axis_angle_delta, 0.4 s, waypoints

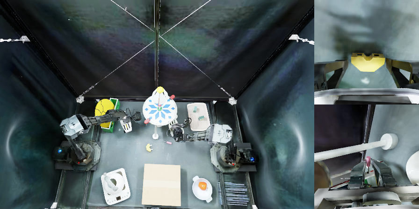R 274 -82 67, 88 28 -39, -35 -18 -92, 12. L 203 215 15, -2 2 -100, -92 -39 1, 66. Camera -204 -2 1250, 43 0 -90, 1 -100 1

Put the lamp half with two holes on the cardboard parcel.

right position: -0.2 0.2 0.5; rotation: 0.80 -0.54 0.26 0.6; gripper: 0.0
left position: 0.0 0.0 0.0; gripper: 6.7
